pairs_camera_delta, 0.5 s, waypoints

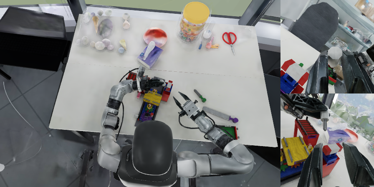R 169 11 858, -58 -71 40, 74 -66 -8, 27. L 98 -52 867, 98 -12 -15, -7 51 -86, 16. Camera 993, 2 -39 -92

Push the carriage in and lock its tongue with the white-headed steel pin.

R: position x=+54 y=+20 z=+38 rotation rx=-24.4 ry=-6.3 rz=-1.1 grip=+1 | L: position x=+0 y=+0 z=+0 rotation rx=+0.0 ry=+0.1 rz=+0.0 grip=-13
